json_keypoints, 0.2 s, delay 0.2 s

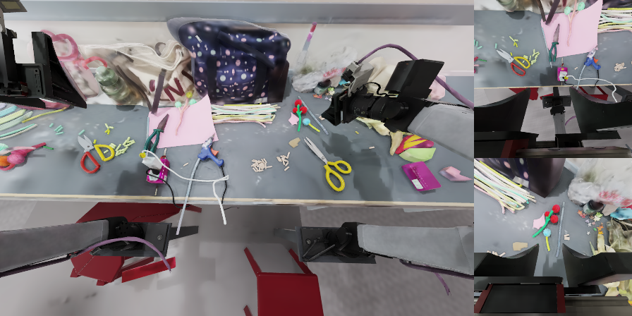R 417 -330 134, 73 36 -58, 53 -84 14, 52. L 270 363 318, 49 -1 -87, 1 -100 1, 87. Camera 46 -14 549, 40 2 -92, 2 -100 -1
{"right": {"points": [329.2, -373.4, 202.8, 398.2, -299.6, 128.8, 436.0, -359.9, 138.8]}, "left": {"points": [211.2, 363.8, 422.3, 270.3, 309.7, 318.2, 269.5, 416.6, 317.1]}}

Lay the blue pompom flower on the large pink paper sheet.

{"right": {"points": [357.4, -380.0, 138.5, 414.5, -290.9, 72.9, 459.2, -339.4, 79.5]}}
